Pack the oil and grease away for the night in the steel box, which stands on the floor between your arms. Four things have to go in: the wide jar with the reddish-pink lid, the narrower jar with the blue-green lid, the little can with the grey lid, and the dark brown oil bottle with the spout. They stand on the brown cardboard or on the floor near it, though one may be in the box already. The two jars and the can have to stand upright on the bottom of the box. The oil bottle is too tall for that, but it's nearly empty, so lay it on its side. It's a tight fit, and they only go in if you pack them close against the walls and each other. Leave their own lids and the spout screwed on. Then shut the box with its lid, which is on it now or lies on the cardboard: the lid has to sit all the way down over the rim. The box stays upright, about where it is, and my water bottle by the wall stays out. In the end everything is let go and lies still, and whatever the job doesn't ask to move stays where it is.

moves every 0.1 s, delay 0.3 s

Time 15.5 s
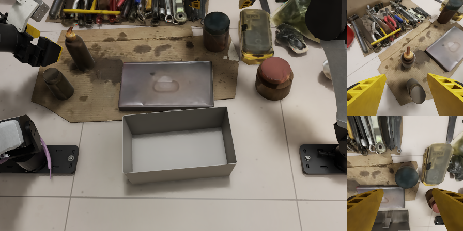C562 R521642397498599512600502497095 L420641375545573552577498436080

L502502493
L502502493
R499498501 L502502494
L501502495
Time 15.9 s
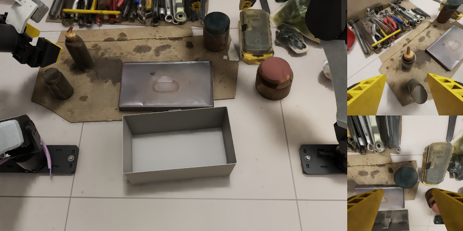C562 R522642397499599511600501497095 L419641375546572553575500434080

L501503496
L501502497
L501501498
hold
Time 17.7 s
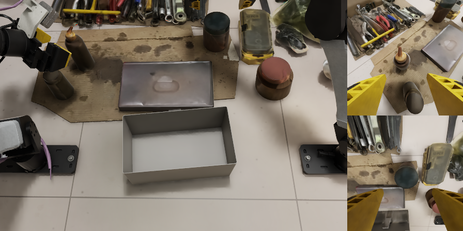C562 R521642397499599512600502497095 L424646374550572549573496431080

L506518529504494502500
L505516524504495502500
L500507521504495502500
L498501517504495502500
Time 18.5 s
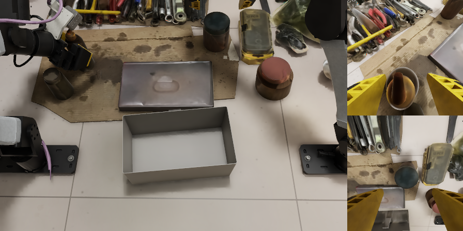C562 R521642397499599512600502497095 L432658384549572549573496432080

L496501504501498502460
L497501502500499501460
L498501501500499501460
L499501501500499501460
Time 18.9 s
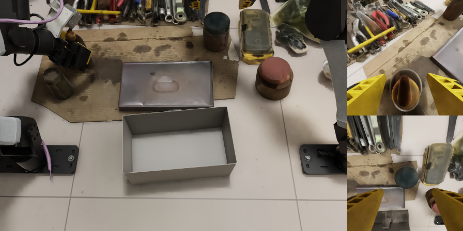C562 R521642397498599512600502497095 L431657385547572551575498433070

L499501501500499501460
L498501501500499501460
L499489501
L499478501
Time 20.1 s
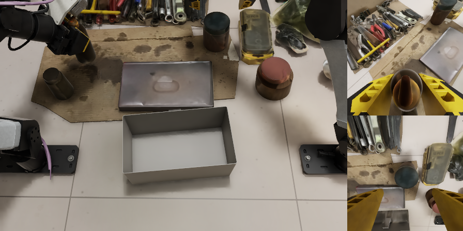C562 R521642397498599512600502497095 L438643379546576546568503427045

L521474469497506507490
L516476477499504504490
L513478477498503505490
L513479474497503507490
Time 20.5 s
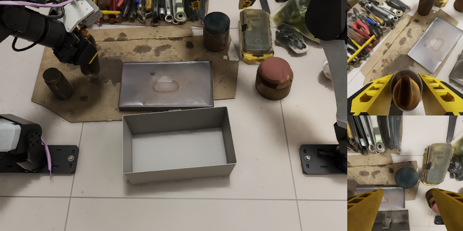C562 R521642397498599512600502497095 L444642371543583537562503421045

L519475469497506508490
L515480477497504505490
L511483478497502506490
L512484475496502508490
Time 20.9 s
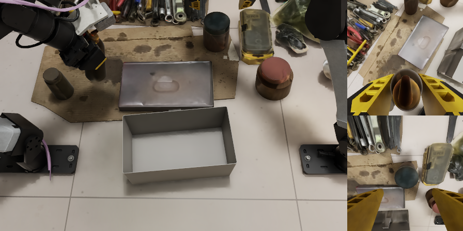C562 R521642397498599512600502497095 L452635361540587530552505415045

L519479469496506509490
L514481477497504506490
L511485478497502507490
L512488475496503508490
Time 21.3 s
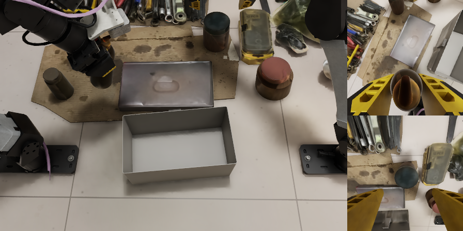C562 R521642397498599512600502497095 L458632354536590525545506411045

L519486468496506510490
L514488476497504507490
L512492476497503507490
L511495474497504508490
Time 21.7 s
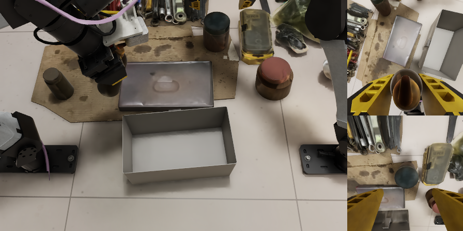C562 R521642397498599512600502497095 L467627344530594517535506406045

L518495469496506510490
L514495475497505507490
L513499477497504508490
L511502475496505508490
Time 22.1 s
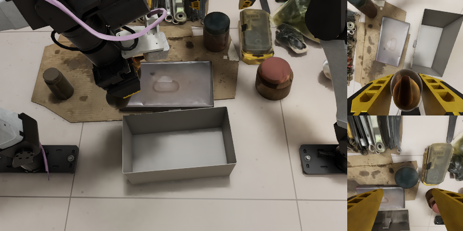C562 R521642397498599512600502497095 L474626334524596511526505404045

L515502473496506508490
L511502477496505507490
L507501481496504506490
L505499483496503505490
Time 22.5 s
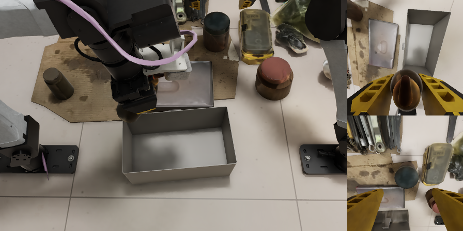C562 R521642397498599512600502497095 L480627328518598507520504402045

L505500484497503505490
L504500485497503505490
L502500487497502504490
L500497491497501503490
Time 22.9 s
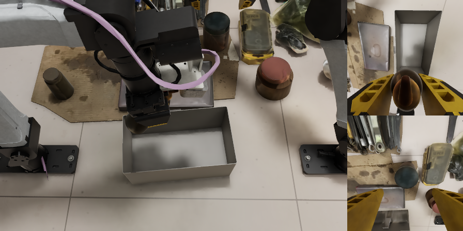C562 R521642397498599512600502497095 L485630322513599505513503401045

L499497491497501503490
L500497491497501503490
L500498489497502504490
L500499489497502504490
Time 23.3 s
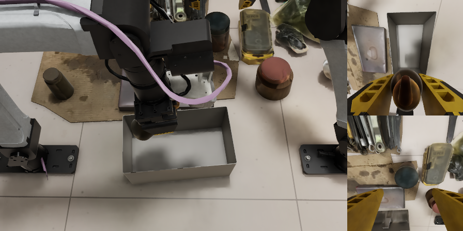C562 R521642397498599512600502497095 L488631318511599503510502401045

L498497491497501503490
L496496494497500503490
L495495496498500502490
L495495496498500502490
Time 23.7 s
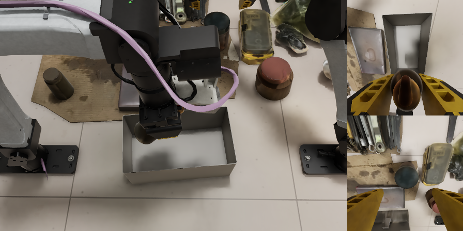C562 R521642397498599512600502497095 L490632316509600502508502400045

L495495496498500502490
L495495497498500502490
L496496497
L497498498
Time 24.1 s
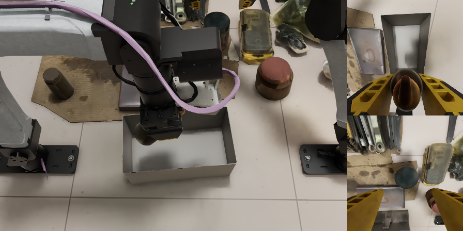C562 R521642397498599512600502497095 L490632316509600502508501400045

L498500498
hold
hold
hold
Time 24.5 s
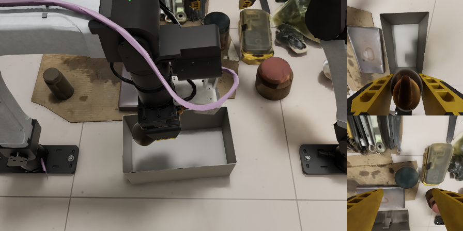C562 R521642397498599512600502497095 L489631315508600500508500400045

hold
hold
L501510502502499503506
L501520502504498506500
L502532503506497509500
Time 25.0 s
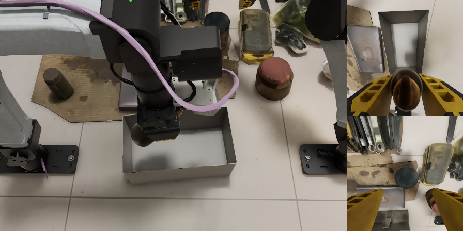C562 R521642397498599512600502497095 L489631315507600500507499400045

L501541505509496511500
L500546508511495513500
L499547509512495513500
L497543509512496511500
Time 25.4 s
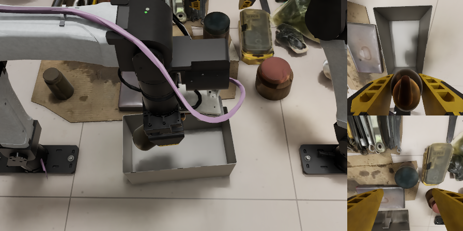C562 R521642397498599512600502497095 L490635314503600501508500400045

L495540509512497509500
L493536509512498507500
L493535509512498505500
L494530510510499502500
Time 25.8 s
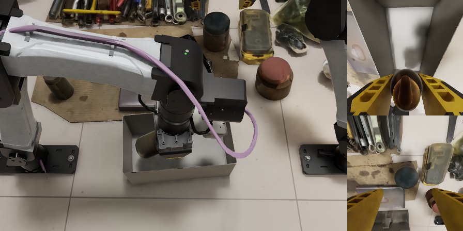C562 R521642397498599512600502497095 L490649314489599508511509401046

L495526510509500499500
L497522511507501495500
L498520511506502493500
L498522511505502491500
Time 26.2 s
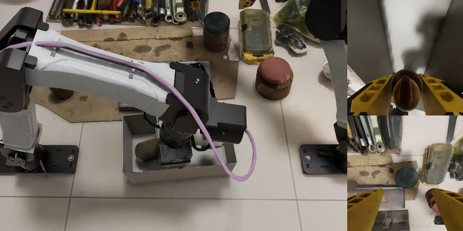C562 R521642397498599512600502497095 L489659314483597515512518402046

L498526512505502492500
L497527511505502495500
L494526510504502498500
L494520508503502498500
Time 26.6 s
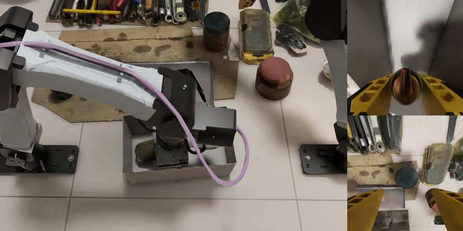C562 R521642397498599512600502497095 L489662315491598519512520403046

L498516508502502496500
L497513507502502496500
L496511507502502495500
L497510507502502495500
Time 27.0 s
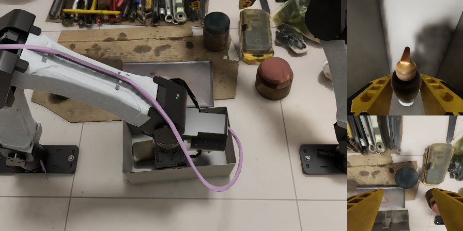C562 R521642397498599512600502497095 L489669317497598522512522403045

L497507507502501495500
L497505507502501497500
L497503507502501498500
L496502506
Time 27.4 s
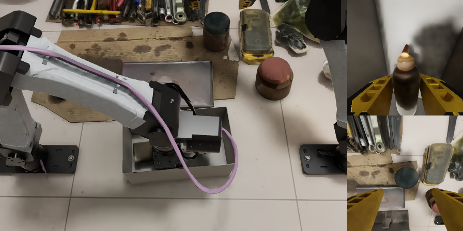C562 R521642397498599512600502497095 L489672317501598522512522403045

L495502506
L495502506
L495502506
L496502506
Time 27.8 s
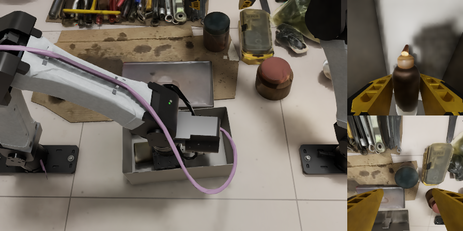C562 R521642397498599512600502497095 L489673317503597522512522403045

L497502505
L497502505
L497502505
L497502505
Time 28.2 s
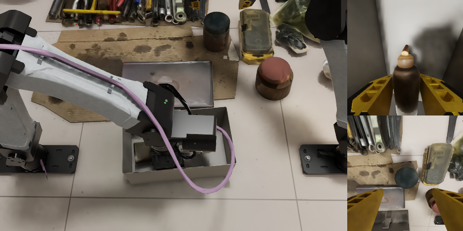C562 R521642397498599512600502497095 L489673318505597522512521403045

L497502504
L497502504
L496502503
L497502502
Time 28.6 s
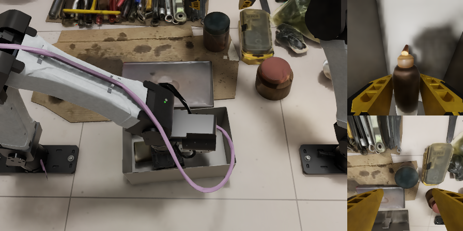C562 R521642397498599512600502497095 L489673318505597522512522403045

L496502502
L497502502501500502514
L497502502501500502509
L498501501
hold
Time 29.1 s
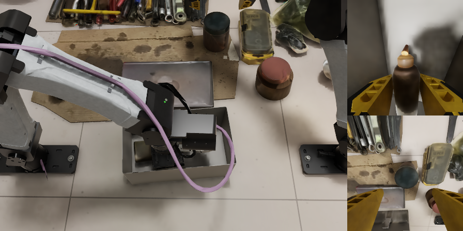C562 R521642397498599512600502497095 L489673318505597523512522403047

L500500497
L501500497
L501500497
R499512500498500499500 L501489495
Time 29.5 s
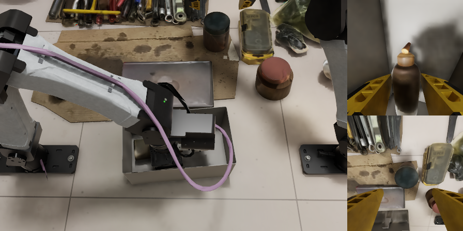C562 R521642397498599512600502497095 L488673320504597524512524404054

R497523500496500498500 L502477493
R497535501496500497500 L504463492
R498544501495500497500 L504453492
R499538501497500498500 L501456493499499497500
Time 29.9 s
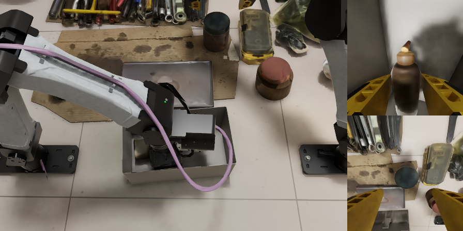C562 R521642397499599511600502497095 L487673320502597525511524404054

R497526503 L498452496499498497500
R496518504 L496450497499498498500
R497515504 L497449498499498498500
R499513502 L485454504498498497500
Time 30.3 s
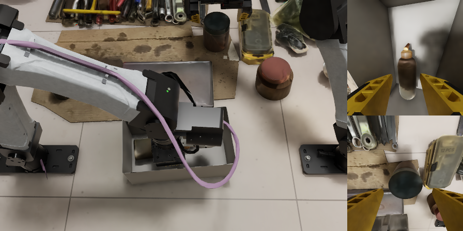C562 R522653397502600506600498497095 L489663318502597525510524403054

R500509501 L471462511497498497500
R499506500 L465470514497498497500
R500506499 L461480518496499498500
R500505499 L460490518495500498500
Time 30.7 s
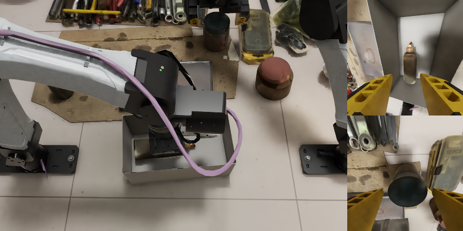C562 R521656398501600507600499497095 L489650318503597524510524403054

R501502499 L459496518494501498500
L472496510494502497500
L474495510494502496516
L473496511494503496516
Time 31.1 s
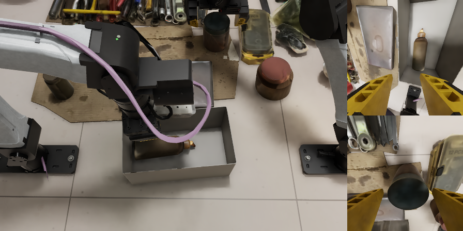C562 R521657398501600508600499497095 L477644325504597523514522403054

L465497516494502496509
L476495510495502495500
L476495509495503495500
R500500499 L473497510494504495500
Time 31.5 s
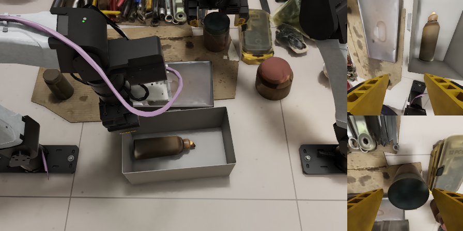C562 R521657398501600508600499497095 L466644331504598519515519403069

L465498515494503495500
L475497509496504495500
R500499500500500500460 L477497507496506495500
R500499501500500500460 L475499509495506496500
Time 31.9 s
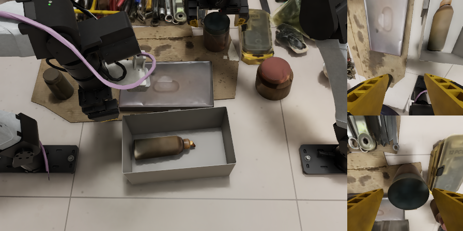C562 R521657398501600508600499497095 L458643336505598516517515403069

R500499501500500500460 L468499515494504495500
R500499501500500500460 L478498509496505495500
R499499500500500500460 L479498506495508495500
R499499500500500500460 L477499507495509494500
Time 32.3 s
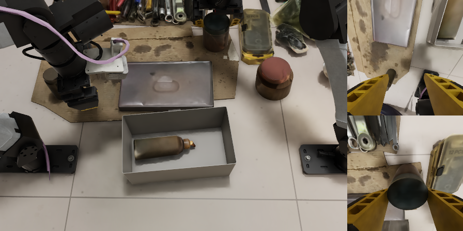C562 R521657398501600507600499497068 L447642342507599514518512402069

L469498514495506494500
L480498507497507494500
L482497507497510493500
L481497510497510493500
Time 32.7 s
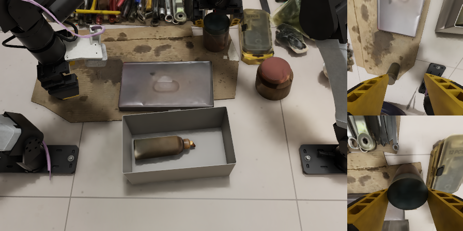C562 R521657398501600507600499497068 L437642349508599510521508403069

L475496515497506493500
L477494518498508492500
L479492519499509491500
R500488501 L484492516501508492500
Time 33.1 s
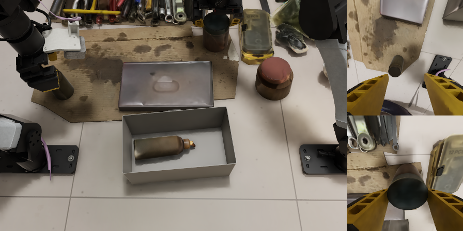C562 R521657398501600507600499497068 L424642354508600504522503403069

R500477501 L490493512501508493500
R499465493 L500493506502507493500
R499456484501500502490 L505493503502506494500
R501461480 L508494502503504494500
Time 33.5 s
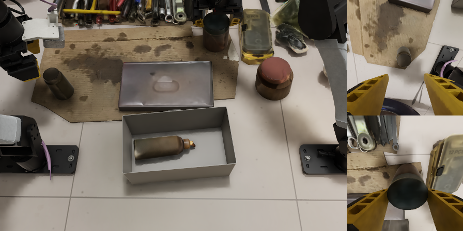C562 R521657398502600507600499497068 L415642359511599500522498402069

R498463468501499503490 L508494501503502494500
R495459461504499505490 L508494502503501494500
R494456455505499507490 L508494502503501495500
R495462468506500507490 L506494502503500496500
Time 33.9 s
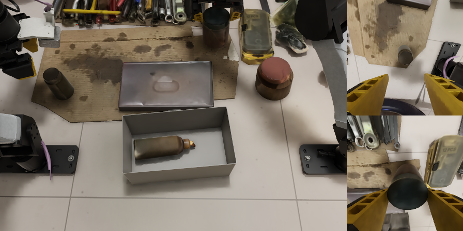C562 R520651396503600504600497497068 L413642360512599499516497401069

R495467471505501507490 L504495501502500497500
R496472469505502507490 L503496500
R496472461504501506490 L501498500
R495472470505501507490
